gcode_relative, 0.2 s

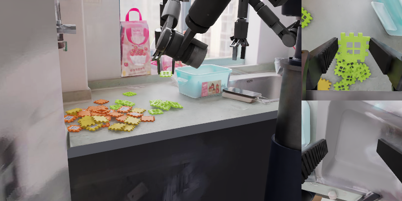R 466 -414 138, -1 4 -100, -4 -100 -4, 75. L 565 61 132, 17 -23 -96, -77 -64 2, 53. Camera -306 1113 409, 65 -71 -29, -74 -67 0

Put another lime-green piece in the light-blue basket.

T2 G91 G1 X-8.8 Y-40.6 Z24.0 A-4.9 B0.3 C1.1 S38.0
